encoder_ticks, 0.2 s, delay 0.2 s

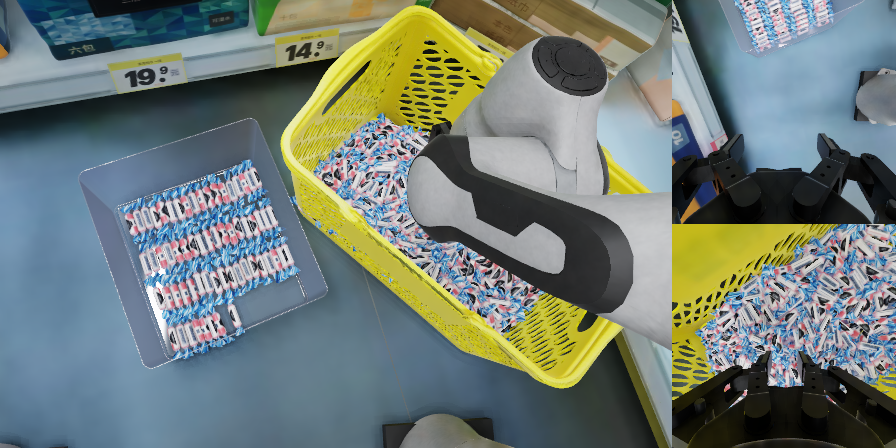R joints 1 -8 0 -156 0 147 30, 399 -298 138, -1 0 -100, -96 -28 1, 32. L joints 1 -41 0 -154 1 112 45, 325 317 316, 0 2 -100, -100 0 0, 85. Camera 168 -22 830, 24 -17 -96, -4 -99 16
2064,1960,2051,278,2051,3724,2392,32,2061,1576,2042,295,2056,3327,2563,85

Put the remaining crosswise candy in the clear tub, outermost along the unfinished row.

2063,2006,2051,279,2051,3777,2394,32,2061,1576,2042,295,2056,3327,2563,85
